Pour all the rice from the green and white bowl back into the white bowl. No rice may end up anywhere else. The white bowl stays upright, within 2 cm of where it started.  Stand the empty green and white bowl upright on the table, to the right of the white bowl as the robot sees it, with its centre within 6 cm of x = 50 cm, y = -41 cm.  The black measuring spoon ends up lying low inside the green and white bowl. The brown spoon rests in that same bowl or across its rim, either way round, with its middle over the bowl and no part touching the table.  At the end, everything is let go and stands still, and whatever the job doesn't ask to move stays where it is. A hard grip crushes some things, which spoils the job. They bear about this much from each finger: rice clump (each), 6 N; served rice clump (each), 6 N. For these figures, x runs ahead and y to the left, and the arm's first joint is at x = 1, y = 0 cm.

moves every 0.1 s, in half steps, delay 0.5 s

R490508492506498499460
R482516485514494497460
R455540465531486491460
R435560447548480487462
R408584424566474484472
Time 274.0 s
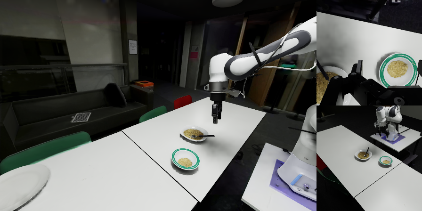C522 R583586401509598480441489420088e675477361

R390598409574470482482
R376604402578468481493
R364606403578468481500
R357610408576470481500
R352614411578472481500
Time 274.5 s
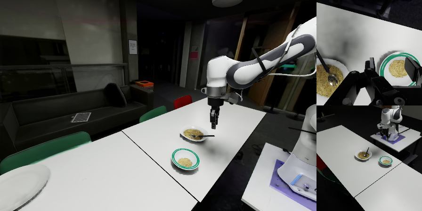C522 R577591397514599497448505415048e670478361

R359616424572476482500
R369618434568480483500
R398606465553488489500
R422590488539494492500
R447560510524500497500
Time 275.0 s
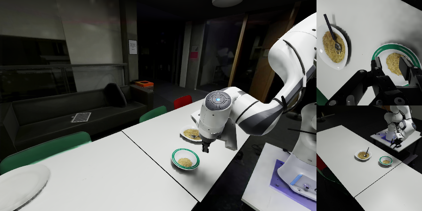C522 R559608378519583552473556421036e644485365

R464530522514502499500
R476504520509504502500
R483490514507502503500
R487484505507502503500
R488486503506500501500
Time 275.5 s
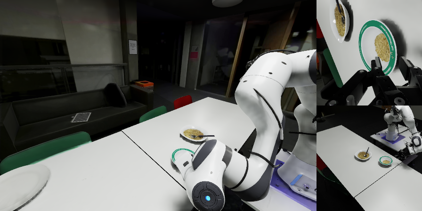C522 R543629366515558580490581443036e612511360

R490488502506500501500
R492488502
R492490502
R492490502
R492490502
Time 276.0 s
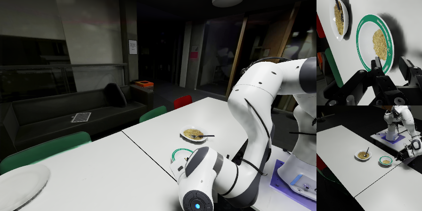C522 R540633369517556581490583445036e608516359

R492490502
R492490502
R492492502
R494496501
R497500503
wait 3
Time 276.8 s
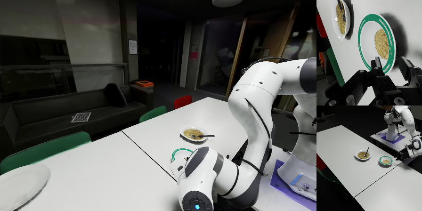C522 R540632369517555582490584446036e608517358

hold
hold
hold
R501508504
R502516510
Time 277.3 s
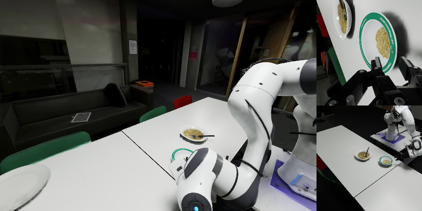C522 R539631369517553583490585448036e607517358

R503538524
R505556534
R507564541
R509562543
R509554543
R511544541495500503500
R511532530495500503500
R511524522495500503500
R509516512495500503500
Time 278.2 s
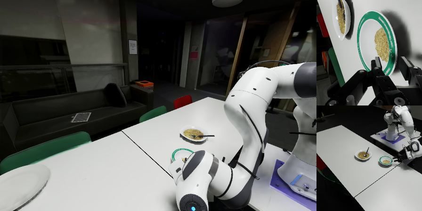C522 R540637374517552584491586449036e606520359

R507512505495500505500
R506510501495500505464
R506510501495498503464
R506508501495498503467
R508508500495498503477
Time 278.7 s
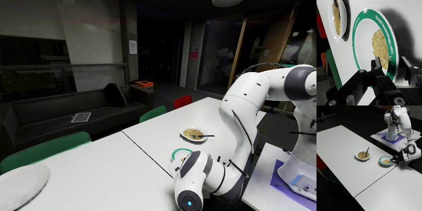C522 R540644381518552584491586449036e604523361

R508508500495500503488
R508508500495500503488
R508508500495500503488
R508508500
R508508500
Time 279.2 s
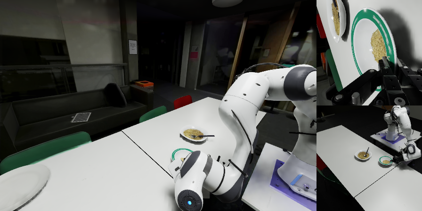C522 R540644381517552584490585449012e604523361

R508508500
R508506500
R508498500
R508490500
R510466506
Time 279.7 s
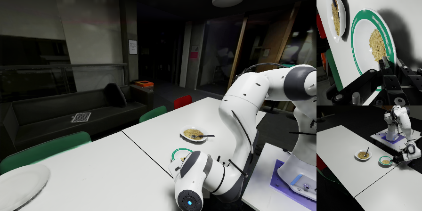C522 R540644381517552584490585449012e604523361

R513442512
R514432515
R516426515
R514440509
R515458501
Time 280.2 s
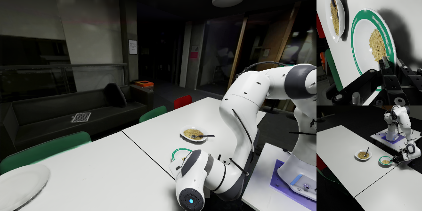C522 R540644381516553583489585448012e605521362

R514472497499498494490
R513480495498500492490
R511482495499500494490
R509480496499500494490
R507480494499500494490
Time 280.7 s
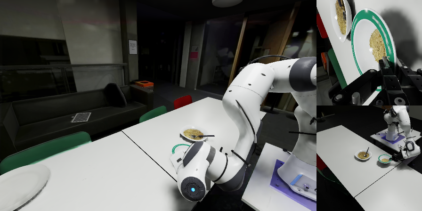C522 R541637384515554583487584448012e608516364

R507478494
R505478495
R505478495
R505478495
R505478495
R505478495
R505480497
R506484499
R506488501
R507494503
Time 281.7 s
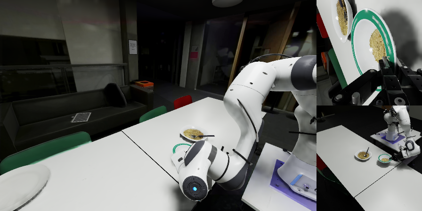C522 R542636384515554583488584448012e609515364

R504498501
hold
hold
hold
hold
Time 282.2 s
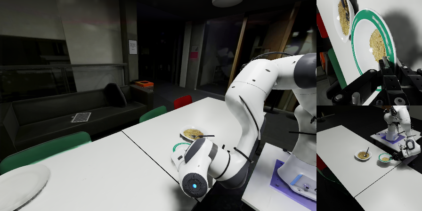C522 R542634383516554582489584447012e610513364

R502496510498502500490
R507492521496502501490
R519478549489504505490
R528466574483504506490
R541452602473506510490
R549440622468508511490
R555434631460510515490
R559432632454510516490
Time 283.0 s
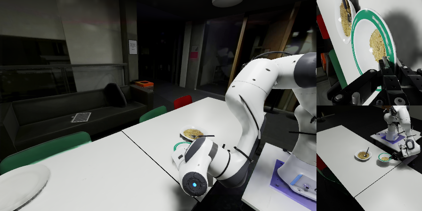C522 R543633385517554582489584447012e611511365

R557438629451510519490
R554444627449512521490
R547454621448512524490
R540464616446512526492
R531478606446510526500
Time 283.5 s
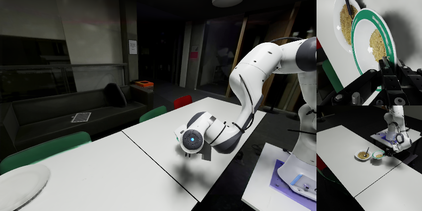C522 R550625406520568570481573434012e624499375

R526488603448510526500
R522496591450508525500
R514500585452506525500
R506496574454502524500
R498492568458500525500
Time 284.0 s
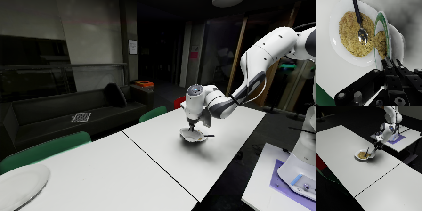C522 R559614431516590541467544417004e643487382

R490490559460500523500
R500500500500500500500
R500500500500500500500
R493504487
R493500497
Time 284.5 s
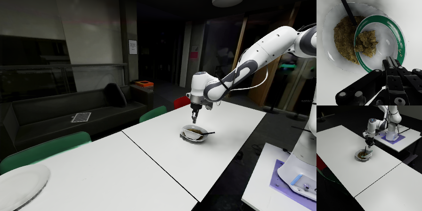C522 R567611447505600508458509410000e651485388

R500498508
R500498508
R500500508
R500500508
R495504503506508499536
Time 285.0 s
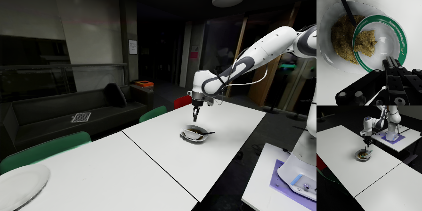C522 R568610448501600500460500408000e652485389

R491508498512510497536
R478518484527516490533
R466526475541520483523
R453534463551522481513
R446542459553524480500
R453540471544522484500
R461536490534518488500
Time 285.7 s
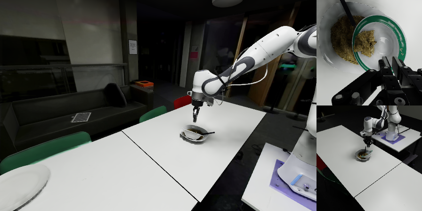C522 R568610448502600502458503409017e651485389

R470526513521514493500
R477518527514510497500
R480514531508508500500
R482512529506506501500
R482512522506506501500
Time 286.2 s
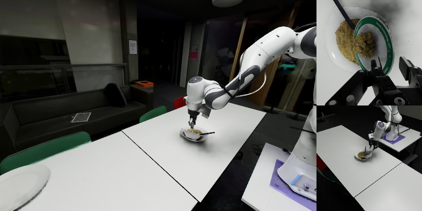C522 R562614437517595528453533418036e646487385

R483512518506504501500
R483512518506504501500
R483512516506504501500
R483512516506504501500
R483512516506504501500
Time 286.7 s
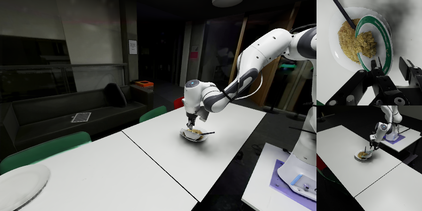C522 R561615437520593532451538422036e643488386

R483512516506504501500
R483512516506504501500
R485512514
R488512509
R493508506
R497502503
hold
R500494500
R502494500
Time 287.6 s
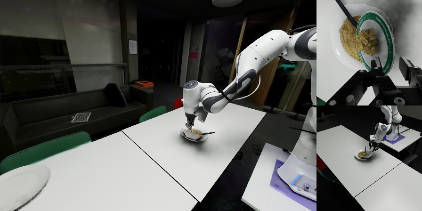C522 R560616439520592534449540423036e641489386

R502496500
R504496499
R504496499
R504496499
R504496499
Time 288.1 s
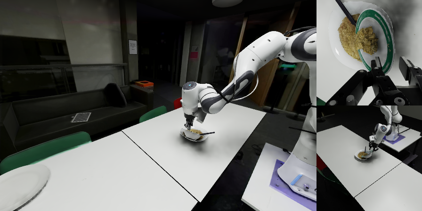C522 R559617440520592535449540424036e640490387

R504496499
R504504499
R506512499
R508530500
R508548500
R511558502
R507562505
R506558507
R506552507
R503540505
R500530502
R498520498
R495512497
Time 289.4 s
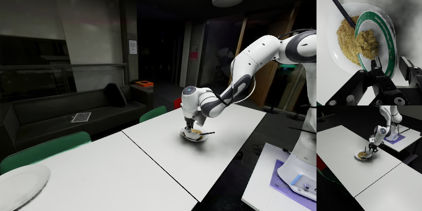C522 R561624441522591535450542424036e637492389

R495508495497500505464
R495506495497500505464
R495506495497500505467
R495506497497500505478
R495506497497500505488
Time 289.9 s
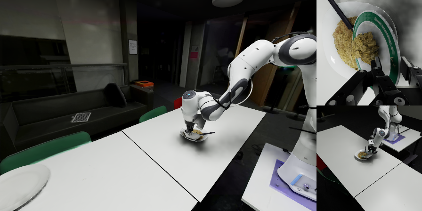C522 R562630443522591535450541424036e635495392

R497506497499500504488
R497506497499500504488
R499506496
R499506496
R499506496
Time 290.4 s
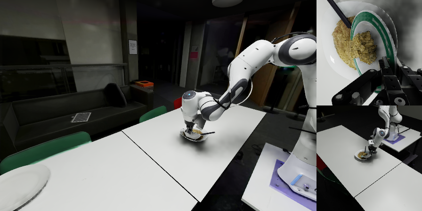C522 R562630443522591535449541424012e635495392

R499506496
R499502496
R501498496
R501486496
R502476498
R500462498
R500450498
R502446498
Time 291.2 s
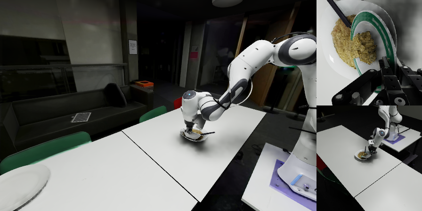C522 R561630443521591535449541424012e635495392

R503450497
R507460494
R511470494495498495490
R512476491495498495490
R512478491495498495490
R511478494497496495490
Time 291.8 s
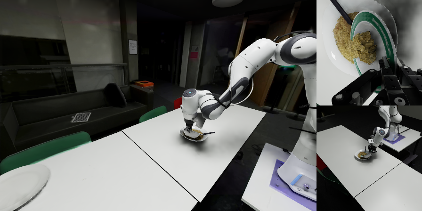C522 R560627444519591536447540425012e636494391

R511478494497496495490
R511478494497496495490
R511478494497496497490
R511478494497498497490
R511480494
